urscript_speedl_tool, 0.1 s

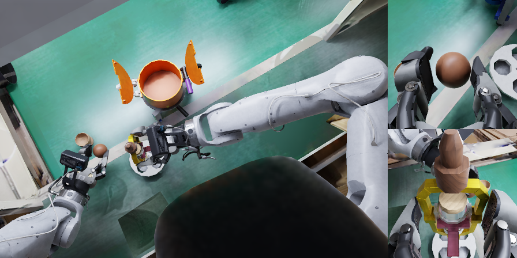R -155 793 101, -95 18 -24, -25 0 97, 79. L -292 915 113, 27 39 88, 95 5 -31, 43. Camera 1037, 0 98 19, 100 0 0

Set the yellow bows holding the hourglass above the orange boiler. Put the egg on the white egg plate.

speedl(in_tool([0.000, 0.000, 0.000, 0.00, 0.00, 0.00]), a=5) # right
rq_move(127) # right
speedl(in_tool([-0.012, 0.100, -0.013, -0.29, 0.16, 0.17]), a=5) # left
rq_move(179) # left
